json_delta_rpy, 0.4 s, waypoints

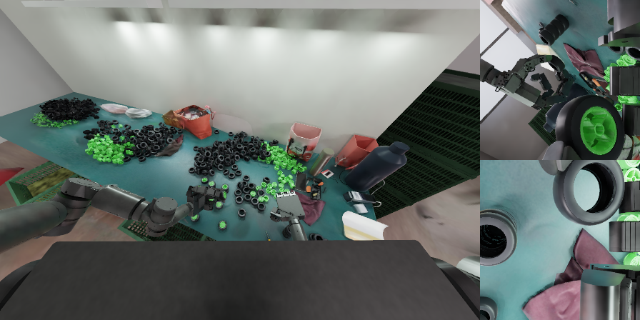R 323 -214 142, 0 0 -100, -86 50 0, 38, tips -59 -65 138, -69 -115 136, -40 -122 128, -6 -90 64. L 369 90 213, -2 -96 28, 33 -27 -90, 36, tips -57 85 126, -65 136 125, -35 144 124, -11 105 32. Base. Camera 59 -1 829, 66 -1 -75, 0 -100 0

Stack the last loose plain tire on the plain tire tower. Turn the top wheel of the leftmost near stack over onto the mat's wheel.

{"right": {"position": {"x": 0.1, "y": 0.2, "z": 0.1}, "grip": 0.28, "thumb": {"thumb_x": 0.0, "thumb_y": -0.1, "thumb_z": -0.1}, "index": {"index_x": 0.0, "index_y": 0.1, "index_z": 0.0}, "middle": {"middle_x": -0.3, "middle_y": -0.7, "middle_z": 0.5}, "ring": {"ring_x": 0.0, "ring_y": 0.0, "ring_z": -0.1}}, "left": {"position": {"x": -16.0, "y": -9.1, "z": 44.1}, "rotation": {"roll": -19.4, "pitch": 14.8, "yaw": 3.7}, "grip": 0.27, "thumb": {"thumb_x": 0.0, "thumb_y": -0.1, "thumb_z": 0.1}, "index": {"index_x": 0.0, "index_y": -0.1, "index_z": 0.0}, "middle": {"middle_x": -0.1, "middle_y": 0.2, "middle_z": 0.0}, "ring": {"ring_x": 0.1, "ring_y": 0.0, "ring_z": 0.5}}}
